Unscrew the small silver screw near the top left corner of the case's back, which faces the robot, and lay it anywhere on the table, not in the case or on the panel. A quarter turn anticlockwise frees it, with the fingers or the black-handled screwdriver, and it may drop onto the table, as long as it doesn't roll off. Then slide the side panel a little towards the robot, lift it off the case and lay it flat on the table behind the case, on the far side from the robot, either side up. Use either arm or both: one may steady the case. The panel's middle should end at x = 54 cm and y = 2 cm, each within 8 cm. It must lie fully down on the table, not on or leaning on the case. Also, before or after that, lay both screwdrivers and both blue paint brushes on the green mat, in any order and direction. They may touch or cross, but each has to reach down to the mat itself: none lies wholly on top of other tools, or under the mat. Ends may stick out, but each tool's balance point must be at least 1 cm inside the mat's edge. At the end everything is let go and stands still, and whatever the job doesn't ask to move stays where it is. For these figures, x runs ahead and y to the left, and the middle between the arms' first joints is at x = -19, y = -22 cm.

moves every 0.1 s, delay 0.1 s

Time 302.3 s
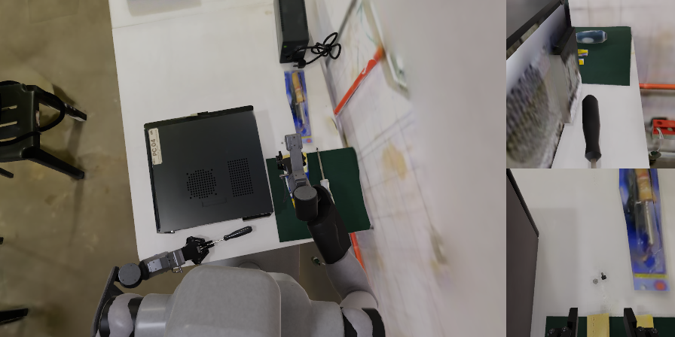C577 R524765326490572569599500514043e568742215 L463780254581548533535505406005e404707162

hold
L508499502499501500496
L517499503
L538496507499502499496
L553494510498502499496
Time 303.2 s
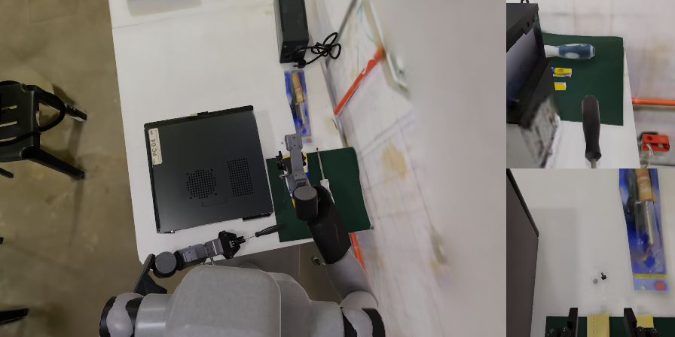C577 R524765326490572569599500514043e568742215 L491780257582550527531500405006e413719167

L560501509
L552504508
L529511505e508514515
L511514503e496509512
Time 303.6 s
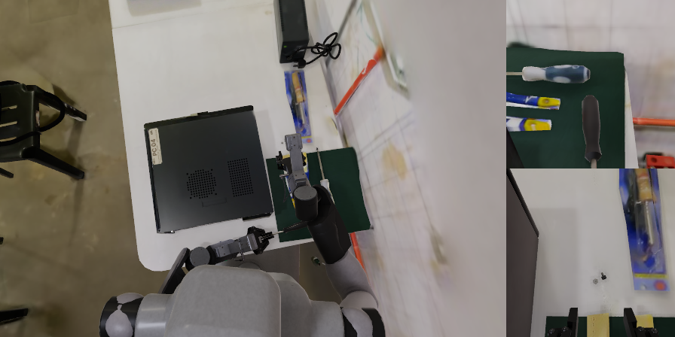C577 R524765326490572569599500514043e568742215 L513782261583549527531500405006e423727171

L501512501500501500515
L501504501500500500515
L501499501500500500511
hold
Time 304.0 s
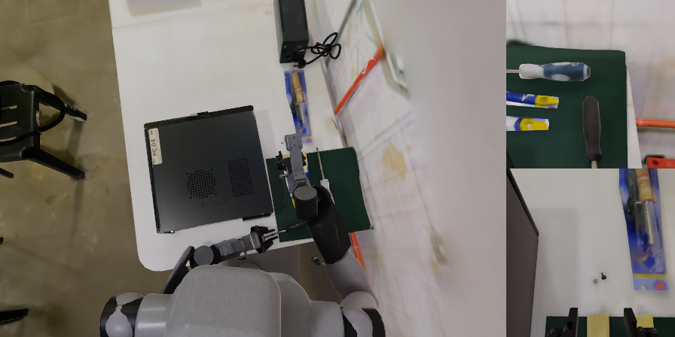C577 R524765326490572569599500514043e568742215 L514786261583549527531500405018e423729174

hold
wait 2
L500495501
L500491501
L485486497
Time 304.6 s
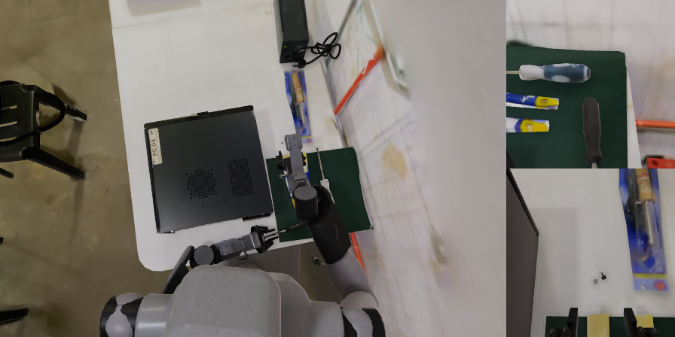C577 R524765326490572569599500514043e568742215 L514784261583548527531500405019e422728174

L469483493
L451487491500500500500
L442492489
L436497488e462468488
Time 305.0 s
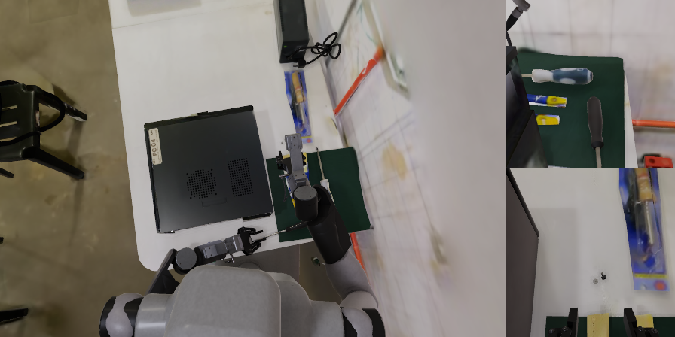C577 R524765326490572569599500514043e568742215 L501777259584546527531500405019e414722170

L435496488500500501500e464465489
L435493488501497501500
L436492488501494500500
L438487487501488498500
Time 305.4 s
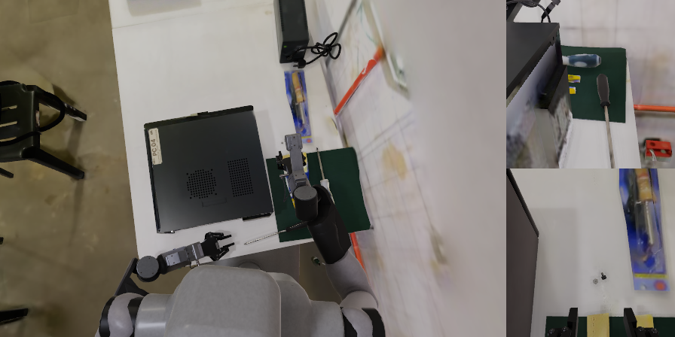C577 R524765326490572569599500514043e568742215 L476773256584544531534501406019e403708164

L438485488501483498500
L445481490502477497500
L452479492503473497500
L463480495505471497500
